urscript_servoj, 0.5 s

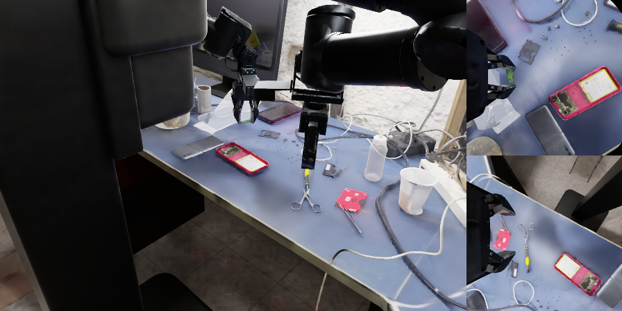R joints -16 -82 66 -151 36 41 69, 201 -259 121, 0 0 -100, 87 50 0, 80. L joints -73 32 -112 -106 -5 40 -58, 380 93 45, 1 1 -100, -78 62 0, 37. Camera -393 -602 516, 62 60 -51, 70 -72 0
servoj([-0.2792, -1.4271, 1.1540, -2.6292, 0.6254, 0.7234, 1.1991]) # right
rq_move(63) # right
servoj([-1.2668, 0.5647, -1.9584, -1.8454, -0.0933, 0.6959, -1.0157]) # left
rq_move(167) # left

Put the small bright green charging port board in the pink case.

rq_move(65) # right
servoj([-1.1084, 0.4476, -1.8648, -2.0286, -0.0389, 1.2088, -0.9546]) # left
rq_move(183) # left
